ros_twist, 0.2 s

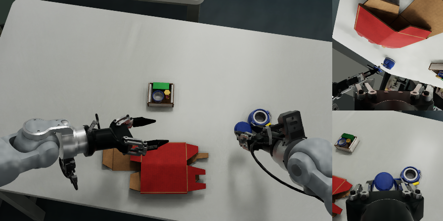R 527 -217 86, 49 35 -80, 40 -90 -15, 45. L 500 -6 113, 33 -88 -35, 78 46 -43, 79. Camera 104 -50 1204, 38 3 -92, 7 -100 0

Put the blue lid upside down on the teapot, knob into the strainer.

right_twist: {linear: {x: 0.001, y: -0.030, z: -0.005}, angular: {x: -0.20, y: 0.05, z: 0.03}}
right_gripper: {position: 0.035}
left_twist: {linear: {x: -0.010, y: 0.000, z: -0.002}, angular: {x: -0.05, y: 0.19, z: 0.15}}
left_gripper: {position: 0.081}
